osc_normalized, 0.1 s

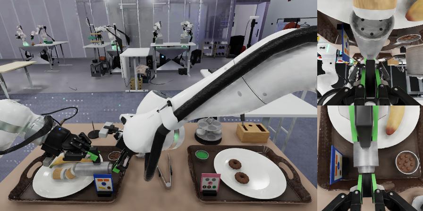R 378 153 67, -1 55 -84, 100 0 -1, 19. L 377 231 126, 1 -82 -57, 100 1 0, 19. Camera -102 -24 555, 90 3 -43, 3 -100 -2

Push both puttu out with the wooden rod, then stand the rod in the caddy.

[0.001, -0.002, 0.001, 0.000, 0.000, 0.000, 1.00, 0.001, -0.006, 0.001, 0.000, 0.000, 0.000, 1.00]
